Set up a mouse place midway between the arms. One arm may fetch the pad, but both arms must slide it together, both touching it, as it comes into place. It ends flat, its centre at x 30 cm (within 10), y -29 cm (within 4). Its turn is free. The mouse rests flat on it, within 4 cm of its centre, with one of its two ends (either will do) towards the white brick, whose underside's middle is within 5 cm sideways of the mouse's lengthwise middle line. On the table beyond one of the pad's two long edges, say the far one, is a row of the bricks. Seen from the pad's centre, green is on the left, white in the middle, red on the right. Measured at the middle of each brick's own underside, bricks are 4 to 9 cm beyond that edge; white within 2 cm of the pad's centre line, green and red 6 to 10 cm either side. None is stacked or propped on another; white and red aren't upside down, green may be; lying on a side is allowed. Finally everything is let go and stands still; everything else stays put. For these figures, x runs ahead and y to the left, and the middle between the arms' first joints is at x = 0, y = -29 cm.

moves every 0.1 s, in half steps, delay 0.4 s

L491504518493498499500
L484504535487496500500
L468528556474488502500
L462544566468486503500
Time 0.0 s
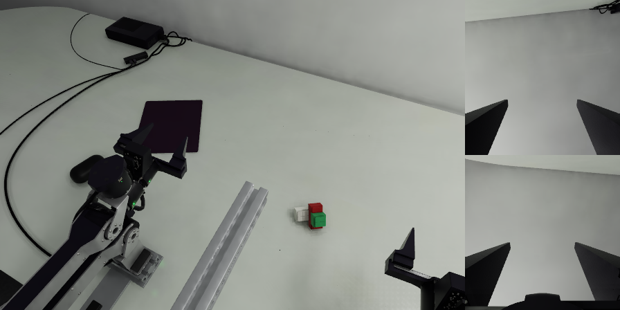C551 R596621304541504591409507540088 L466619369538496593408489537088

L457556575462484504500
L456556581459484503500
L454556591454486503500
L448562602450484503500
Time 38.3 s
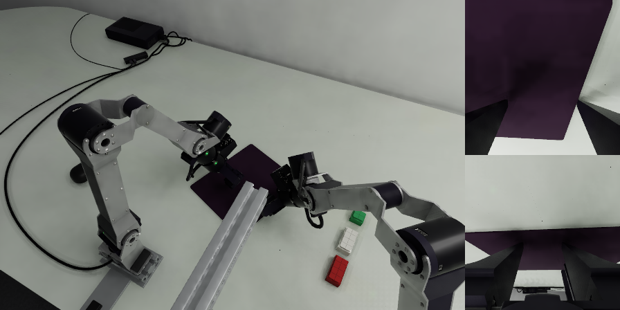C551 R529672356464580548420501440052 L500673374535590525433505574088

R546504468496494497500 L537498454499494498500
R545504469495494498500 L537498459499496498500
R541504470495494498500 L537498461499496498500
R528504479496498496500 L525498474
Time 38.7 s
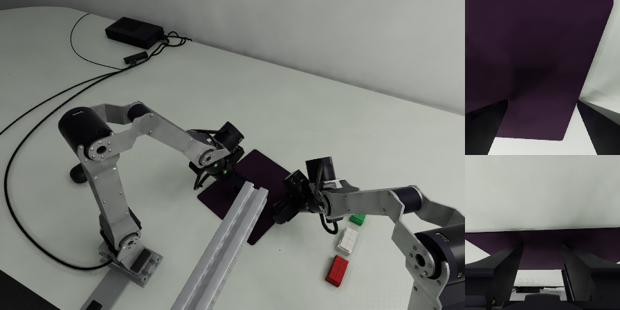C551 R536672352461580546425501434052 L505673367533591527427506569088

R515504486496502496500 L517498485
R509504491 L512496492
R509504491 L510496493
R509504491 L510496493
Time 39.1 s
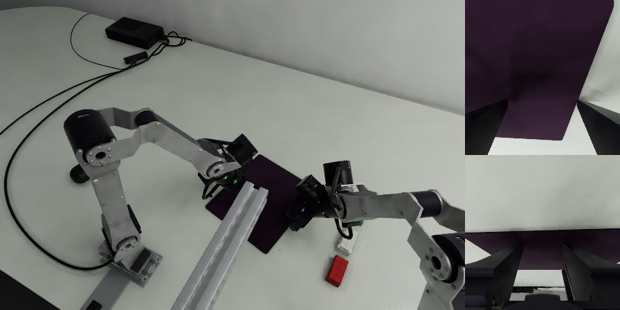C551 R542672348458580543429501430052 L510673361531590529424505565088

R509504491 L510496493
R507504492 L511496495
R505504493 L509496495
R504504494 L509498495
R504504496 L509498495
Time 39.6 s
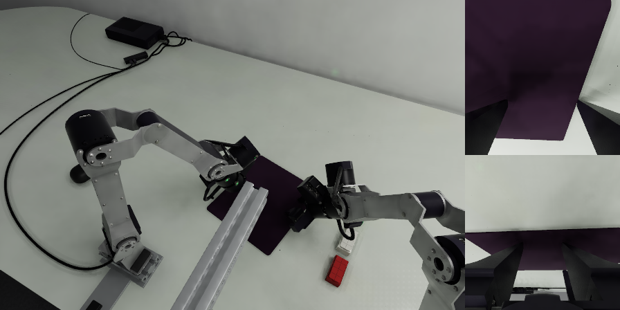C551 R543672347459581543429501430052 L510673360531591529424505565088

R503504496 L509496495
R503504496 L507496496
R503504496 L496496493
R501504497 L485496488
R513504491498496501500 L497496477496496497500
R526502485498490501500 L514498470497490499500
R537502481498490501500 L529498465499488498500
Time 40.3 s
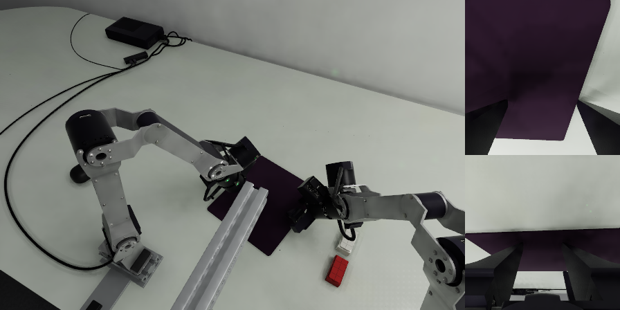C551 R544672347460581543428502430052 L510673360531590529424505565088

R538504483498490501500 L537498461499490498500
R537504484498490501500 L542498459499492498500
R538502486499490498500 L545498460498494496500
R538504487499490498500 L548496458496494496500
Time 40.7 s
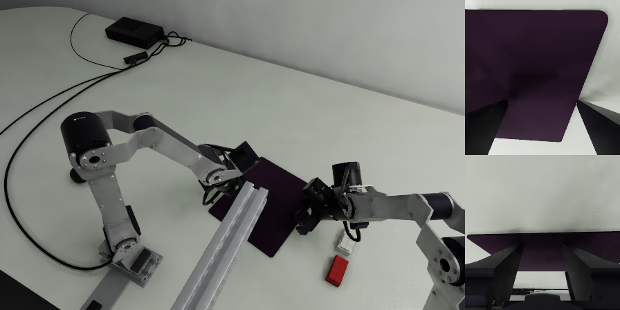C551 R547672345458581540432501427052 L510673357530590530421506561088

R539504489499490498500 L551496459496492496500
R538504492499492498500 L552498460497494495500
R538504494499492498500 L553498462497494495500
R523504502 L539498471497496495500
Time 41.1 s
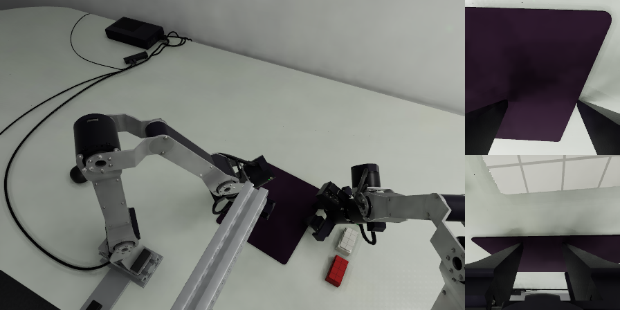C551 R554672342454581536439501421052 L515673351526590534416504553088

R513504507 L530496480496502493500
R503502510 L522496487494504492500
R503502510 L522496487494504492500
R503502510 L522496487494504492500
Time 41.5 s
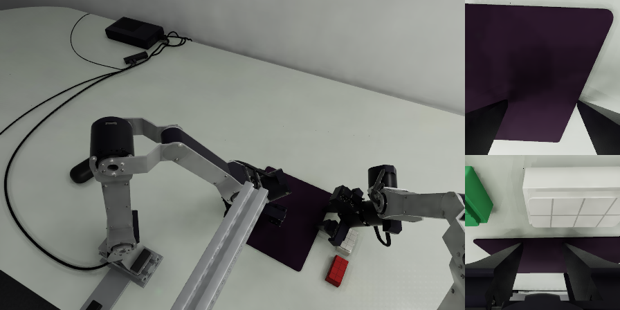C551 R560673339452582532444500417052 L520673346522591536412503547088

R503502510 L522496487494502492500
R503502510 L522496487494502492500
R505504509 L522496487494504492500
R503498510 L510478493495504494500
R503494510 L499460498494504492500
R516464505 L490422507495502491500
R528434502 L482392522503500492500
R563414497507500501500 L453402557504500491500
R590406501516500501500 L425426587502502490500
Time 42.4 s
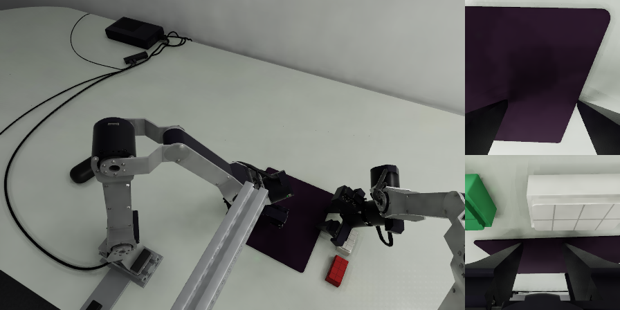C551 R561673338452582531444499417052 L520673345522592533412504548088

R607414495514504502500 L393456608502498495500
R606420492513502500500 L385472614503494496500
R608422492513502500500 L383478615501494497500
R611422493513502500500 L381480616501494497500
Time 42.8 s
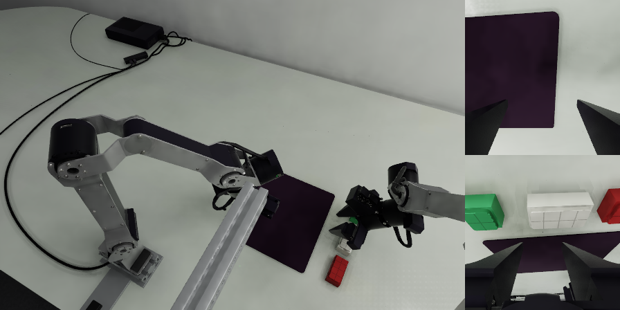C551 R570665332453584526445495416052 L512661348523593529416504554088

R599432497513504498500 L376482614504490498500
R586444501512504496500 L370484610503490501500
R550464511510500497500 L360484591504492503500
R523478520510502497500 L350486571502494504500
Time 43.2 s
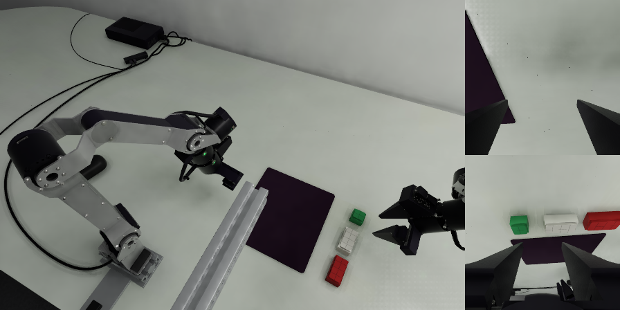C551 R590653325451583527446495416052 L491659365522595523420504560088

R509486522509500495500 L343486539502494504500
R506488521509500495500 L337486519503492505500
R506488521509500495500 L335486502503494505500
R505488520510500497500 L337484497504494504500
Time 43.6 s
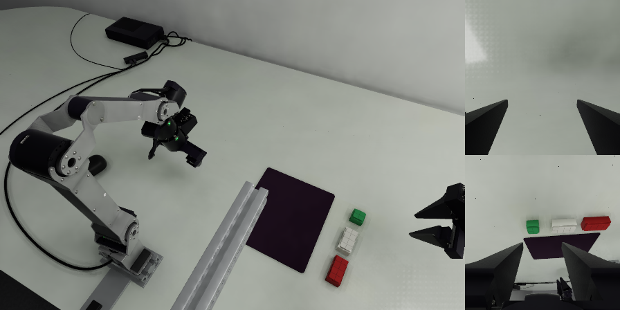C551 R603646321451583529444496417052 L467658380521595521423503564088

R505492515507500496500 L334486494503492505500
R504494512505500497500 L333488493502494508500
R502496508 L333492493502494508500
R500498504 L332494491502494508500
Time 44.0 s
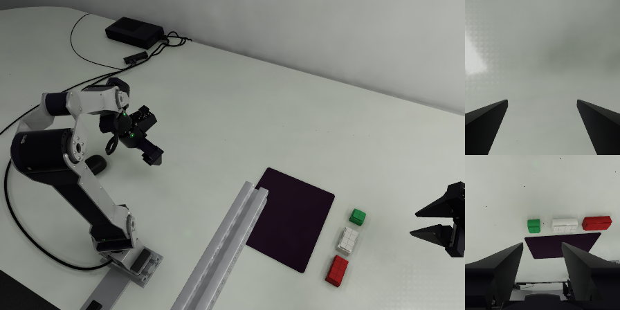C551 R603645322452583529444497417052 L440658380520597517426503568088

L361514496502494508500
L392530503500494509500
L437522505499496507500
L467506505503496505500
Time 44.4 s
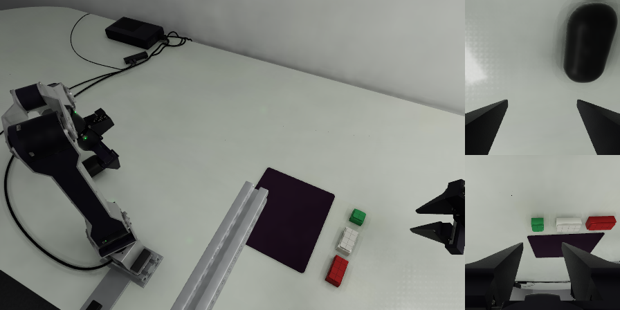C551 R604645323453582531444499417052 L412658377518597515429502570088

L479492508504498507500
L482488509504500507500
L484486508505500506500
L482486509505498506500
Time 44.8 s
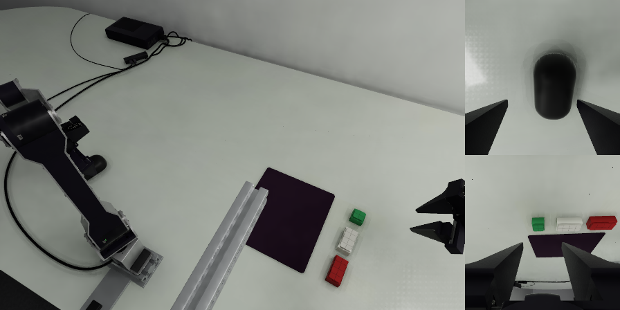C551 R604645324453582531444500417052 L398664376518598513428504569088

L487490505503498505500
L491494505
L496496502
hold
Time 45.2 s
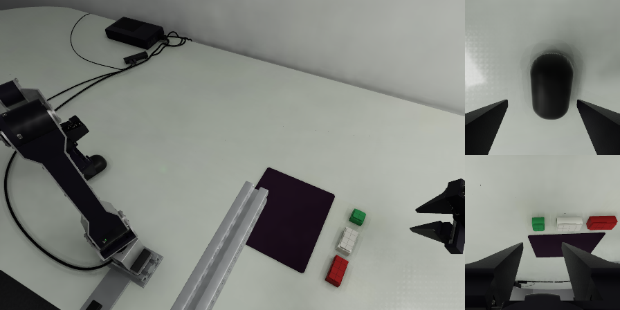C551 R604645324453582531444500417052 L397663376517598513428503569088

hold
hold
hold
L497528504
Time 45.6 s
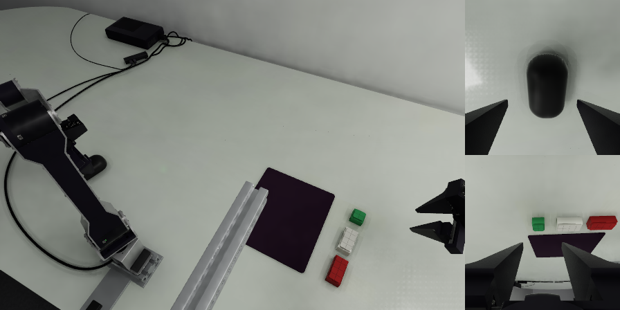C551 R604645324453582531444500417052 L396662377515598514428501569088

L497554508500502500500
L504558504
L514552497496502496500
L511530499496502497460
L508514498498500496460
L506506499499500498472
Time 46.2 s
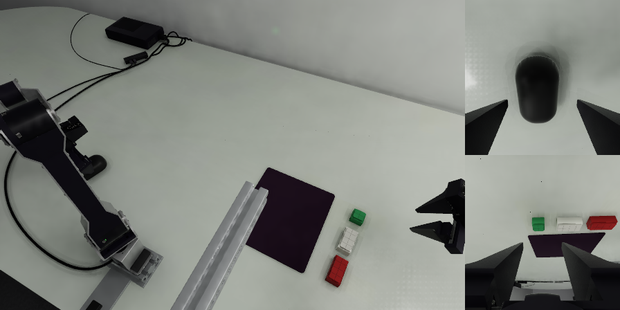C551 R604645324453582531444500417052 L394666379513598517428498569088

L504504500499500498488
L504504500499500498488
L504504500499500498488
L504504500
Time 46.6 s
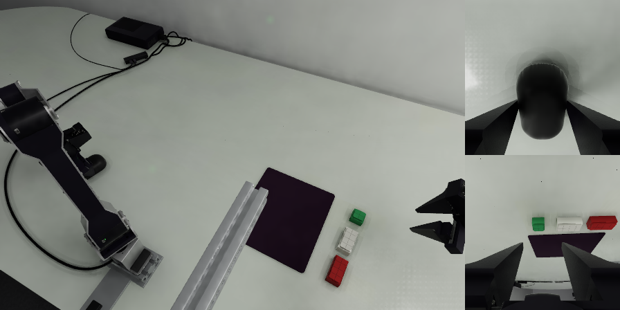C551 R604645324453582531444500417052 L394671379514598516428499569059

L504504498
L504492498
L504482498
L501456502
L497434504
L493446508504500504490
L491470509505500506490
L497488504
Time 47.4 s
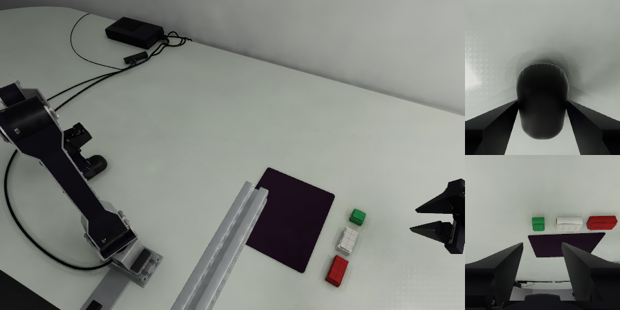C551 R604645324453582531444500417052 L395671378516598514428502569059

L498492501
L498492501
L496492500
L497494499
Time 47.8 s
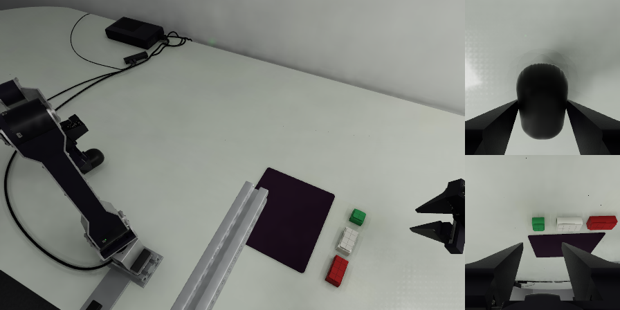C551 R604645324453582531444500417052 L395664378515598515428501569059

L498496501
L498496501
hold
hold
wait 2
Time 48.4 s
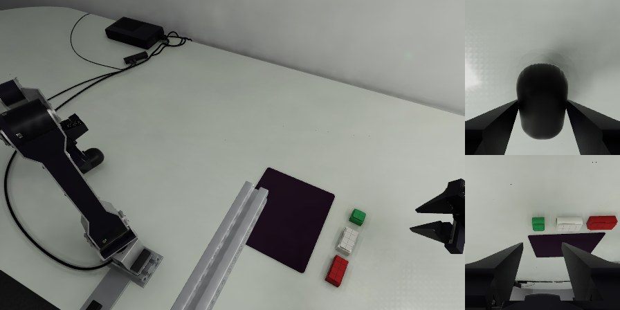C551 R604645324453582531444500417052 L395663378514598515428500569059

L536490491500510500490
L571478482500518500490
L614476474501528497490
L635478470502536499490
L647484480500538500490
L650488491500538500490
L651492507502540499490
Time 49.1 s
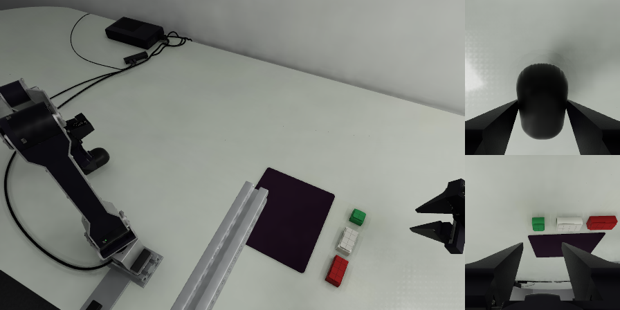C551 R604645324453582531444500417052 L403661377515598514432500574059

L650496514502542499490
L651500520502544499490
L650502523501542502490
L650502518501542502490
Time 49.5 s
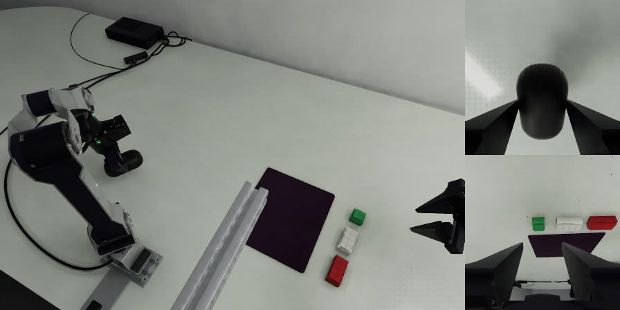C551 R604645324453582531444500417052 L429658374518598510450501587059

L652504508500542500490
L648504479499542498490
L643504455500542500490
L629504424498540501490
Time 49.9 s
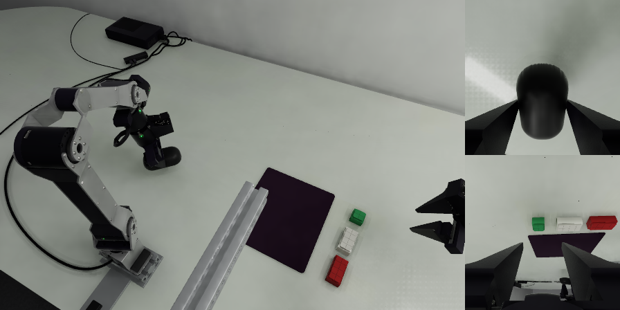C551 R604645324453582531444500417052 L456657377520598506472500596059

L618504405500540500490
L611504397500542500490
L610504393500542500490
L618510405500540500490
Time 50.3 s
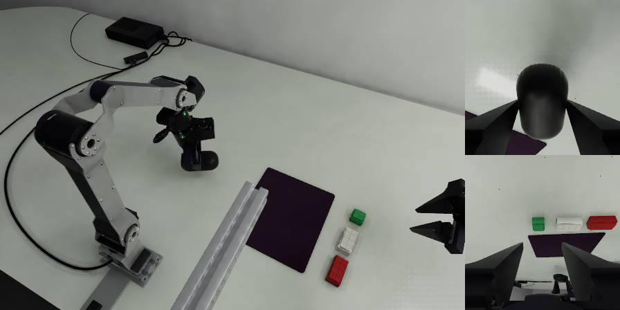C551 R604645324453582531444500417052 L482658373521598500496501600059

L626514416500540500490
L632524433500540500490
L636532445498540501490
L618552458499532503490
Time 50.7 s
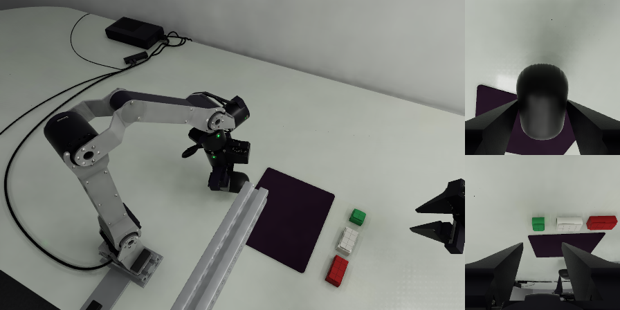C551 R604645324453582531444500417052 L503657356520598496520500598059

L596568467499524503490
L550566479499514503490
L517556489497506504490
L500532496499502503522
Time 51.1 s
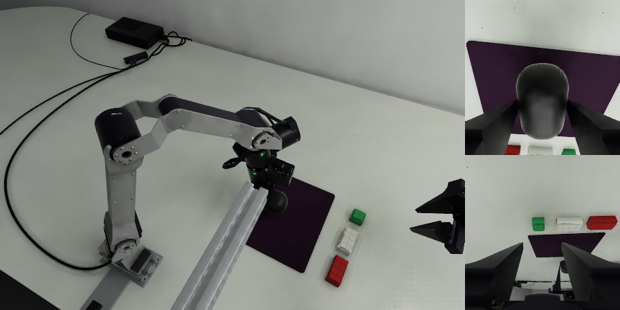C551 R604645324453582531444500417052 L527660345520598492543499590059

L499514498500502500522
L499506498500502500516
L497504499
L499504498
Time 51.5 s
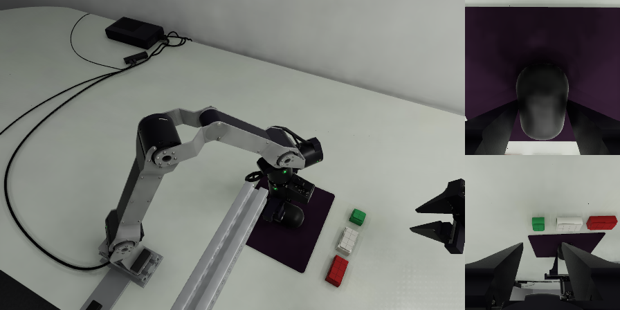C551 R604645324453582531444500417052 L536671342517598490550500587062

L499504498
L497504499
hold
hold
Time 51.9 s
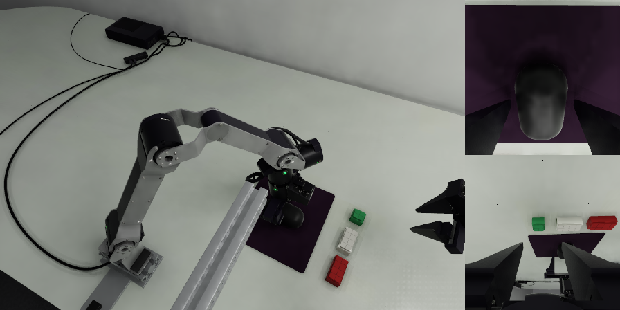C551 R604645324453582531444500417052 L536671342518598490550500587080

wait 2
L490462507
L480424514
L447412547
L423418579502498495500
L397440597501492497500
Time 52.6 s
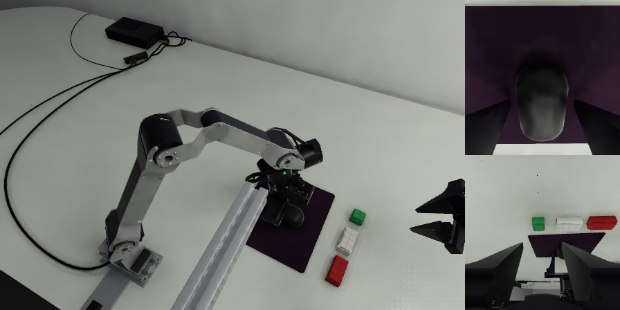C551 R604645324453582531444500417052 L536671342517598489551500586080

L388454597499492498500
L385460596497492499500
L385460596499490498500
L386462598499490498500
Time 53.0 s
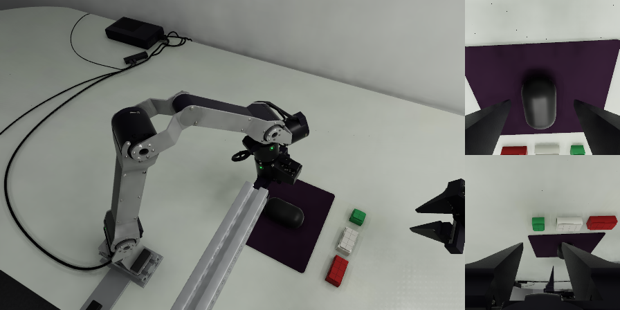C551 R604645324453582531444500417052 L525658351517598490554499584080

L386462598499490498500
L400466586499490498500
L413470575500490500500
L448482544500494500500
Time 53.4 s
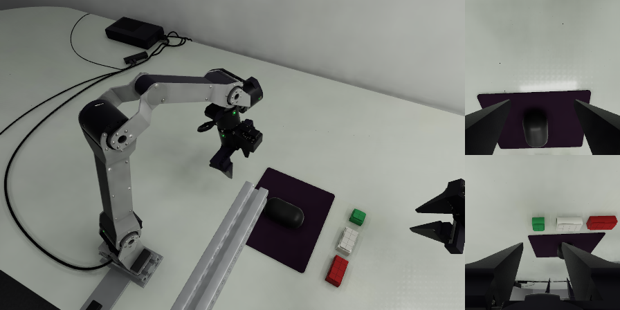C551 R604645324453582531444500417052 L504651368517598489554500584080

L479494520
hold
hold
hold
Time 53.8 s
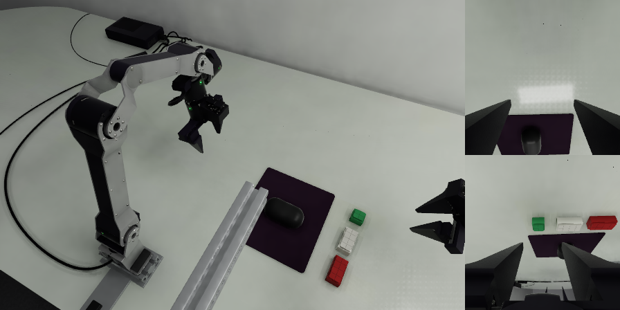C551 R604645324453582531444500417052 L486645383518598490551499586080

hold
hold
hold
hold
hold
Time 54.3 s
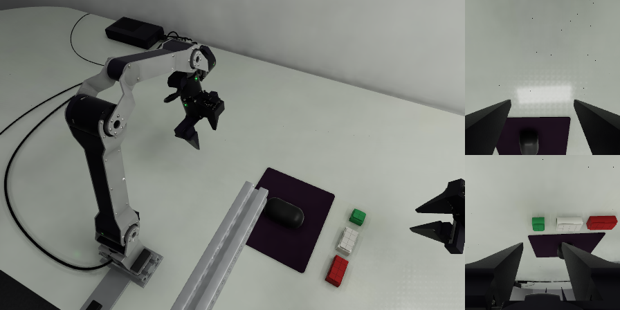C551 R604645324453582531444500417052 L484644384518598490550499586080

hold
hold
hold
hold
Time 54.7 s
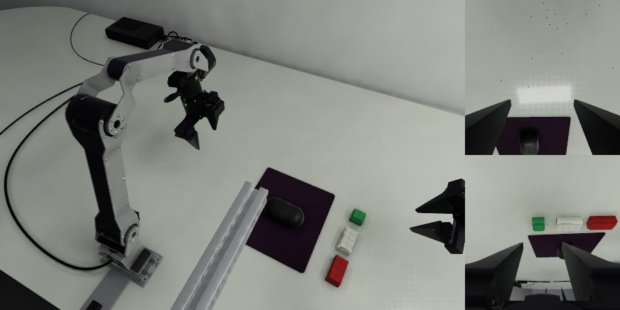C551 R604645324453582531444500417052 L484644384518598490550500586080

hold
hold
hold
hold
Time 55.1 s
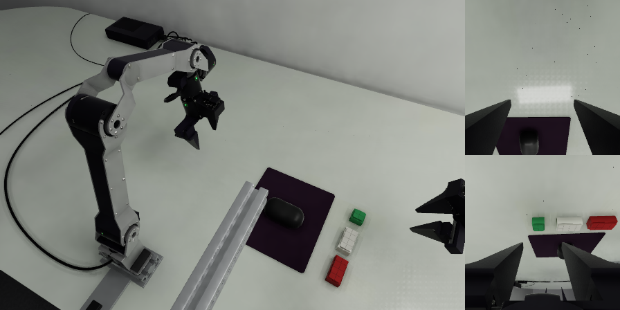C551 R604645324453582531444500417052 L484644384518598490550500586080

done
